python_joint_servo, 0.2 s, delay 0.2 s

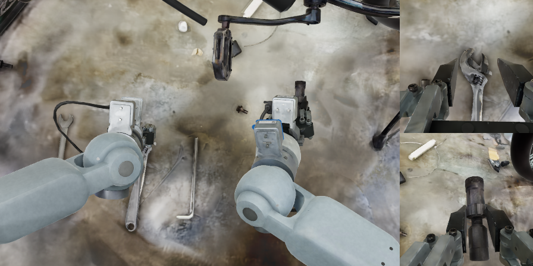R joints -55 60 -26 103 53 -25 74, 453 -188 204, 72 -32 -62, -11 -93 36, 22. L joints 32 -47 47 -98 -94 19 -55, 419 143 117, 42 -3 -91, -7 -100 -1, 43. Camera 136 9 1332, 21 0 -98, 1 -100 0
right.servo_j([-0.952, 1.040, -0.457, 1.795, 0.926, -0.444, 1.290])
right.gripper.move(0.022)
left.servo_j([0.553, -0.829, 0.821, -1.714, -1.643, 0.334, -0.958])
left.gripper.move(0.043)

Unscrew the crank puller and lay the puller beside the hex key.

right.servo_j([-1.037, 1.019, -0.493, 1.800, 0.904, -0.319, 1.216])
right.gripper.move(0.000)
left.gripper.move(0.044)
